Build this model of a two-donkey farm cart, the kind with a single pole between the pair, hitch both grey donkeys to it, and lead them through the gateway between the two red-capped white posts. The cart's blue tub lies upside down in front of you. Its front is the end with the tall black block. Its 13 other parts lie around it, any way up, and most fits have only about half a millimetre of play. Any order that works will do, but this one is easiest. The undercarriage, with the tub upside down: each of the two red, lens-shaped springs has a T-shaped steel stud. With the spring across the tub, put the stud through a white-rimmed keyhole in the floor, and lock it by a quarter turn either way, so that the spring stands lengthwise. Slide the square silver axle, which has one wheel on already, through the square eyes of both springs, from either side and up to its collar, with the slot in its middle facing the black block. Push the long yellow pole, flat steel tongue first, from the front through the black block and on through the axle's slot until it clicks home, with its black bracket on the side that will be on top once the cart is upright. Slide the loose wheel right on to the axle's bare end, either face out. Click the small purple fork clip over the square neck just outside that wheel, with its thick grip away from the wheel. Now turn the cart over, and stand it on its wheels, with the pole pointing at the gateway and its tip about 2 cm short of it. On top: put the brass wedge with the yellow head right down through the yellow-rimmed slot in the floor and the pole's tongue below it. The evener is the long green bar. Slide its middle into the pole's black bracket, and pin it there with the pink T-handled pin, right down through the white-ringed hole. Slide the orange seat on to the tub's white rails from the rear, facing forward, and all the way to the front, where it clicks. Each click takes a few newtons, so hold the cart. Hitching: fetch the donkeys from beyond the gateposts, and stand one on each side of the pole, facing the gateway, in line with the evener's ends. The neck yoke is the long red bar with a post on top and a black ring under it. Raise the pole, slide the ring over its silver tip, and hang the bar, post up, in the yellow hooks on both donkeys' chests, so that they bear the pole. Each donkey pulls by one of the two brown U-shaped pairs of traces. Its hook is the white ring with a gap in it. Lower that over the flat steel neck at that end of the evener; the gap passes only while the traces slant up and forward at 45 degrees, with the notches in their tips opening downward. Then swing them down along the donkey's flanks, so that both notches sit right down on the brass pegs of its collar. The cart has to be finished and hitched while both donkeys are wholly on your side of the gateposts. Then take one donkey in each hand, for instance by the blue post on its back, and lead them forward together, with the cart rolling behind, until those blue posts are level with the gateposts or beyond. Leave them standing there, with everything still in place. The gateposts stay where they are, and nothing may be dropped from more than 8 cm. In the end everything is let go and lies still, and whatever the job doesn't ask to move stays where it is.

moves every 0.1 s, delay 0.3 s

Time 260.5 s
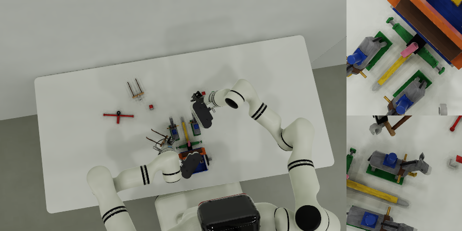C581 R518821312464593510449472581026e589746272 L489826272491594532444522420008e446740234

L513499499498519506493
L513500499498518506493
L513500499499518506493
L512499498498519506493
L512501498498519506493
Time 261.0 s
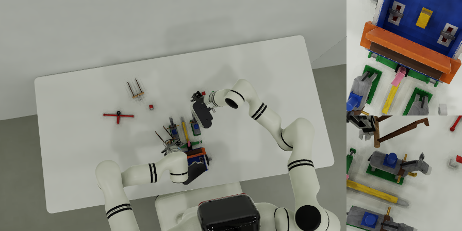C581 R518821312464593510449472581026e589746272 L494826271491595531419511443008e451737238

L512503499498517505493e511502503
L509503498499511503493e506504501
L504505499500503501493
L501507500
L501507500500501500493
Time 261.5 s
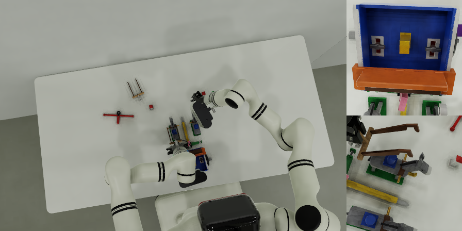C581 R518821312464593510449472581026e589746272 L500826270492595531404501472008e457735241

L501507499
L500508500
L501508500499501500493
L501505499
L501502499
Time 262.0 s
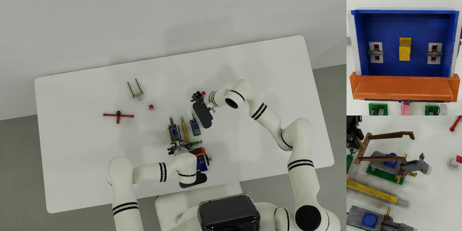C581 R518821312464593510449472581026e589746272 L501829270492595531404500474008e458737241

hold
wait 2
L500503499
L499504498501499500493
L499505499
L501505499
